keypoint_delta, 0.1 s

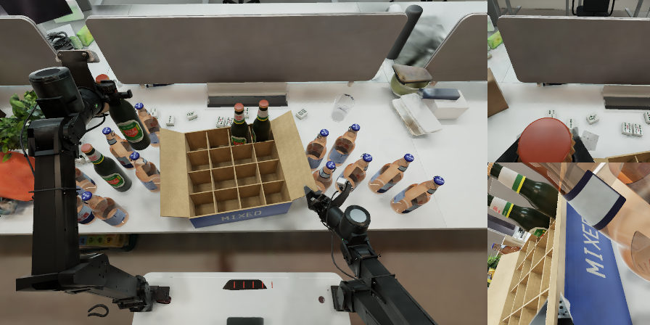R 198 742 313, -49 24 84, 57 82 9, 4. L -344 459 476, -4 39 92, 100 0 5, 29. Camera 896, 0 87 48, 100 0 0

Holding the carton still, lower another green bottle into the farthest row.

R500500500503503501497496500 L518461494483482504541482509
